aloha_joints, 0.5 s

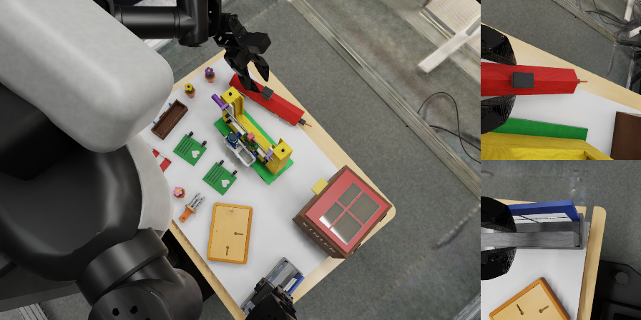R joints -105 -99 162 -129 92 -27 34, 123 -357 131, 13 3 -99, -15 99 2, 21. L joints -31 30 -46 -68 1 22 -48, 486 124 93, 17 -55 -82, -95 -30 0, 41. Camera 117 -236 1142, 15 19 -97, 78 -62 0
[-0.539, 0.521, -0.805, -1.194, 0.025, 0.391, -0.843, 0.45, -1.832, -1.735, 2.834, -2.251, 1.604, -0.463, 0.597, 0.23]

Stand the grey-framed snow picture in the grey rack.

[-0.539, 0.521, -0.805, -1.194, 0.025, 0.391, -0.843, 0.45, -1.829, -1.728, 2.832, -2.251, 1.598, -0.471, 0.594, 0.39]
